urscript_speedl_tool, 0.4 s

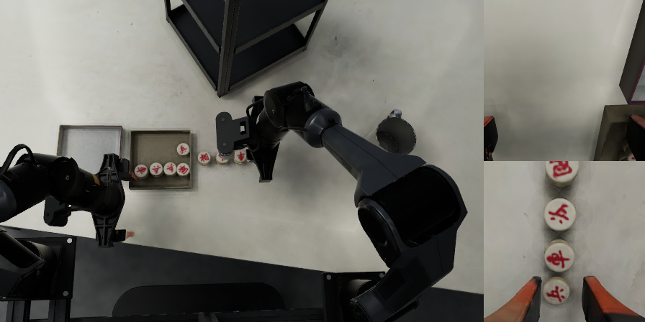R 96 816 258, -14 99 -3, -7 2 100, 35. L -142 829 145, 31 95 3, -2 -2 100, 100. Camera 858, 9 96 28, 100 -9 0

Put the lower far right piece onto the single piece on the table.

speedl(in_tool([0.119, 0.020, 0.015, 0.00, 0.01, 0.03]), a=5) # right
rq_move(166) # right
speedl(in_tool([0.002, -0.004, 0.004, 0.06, 0.03, -0.01]), a=5) # left
rq_move(0) # left
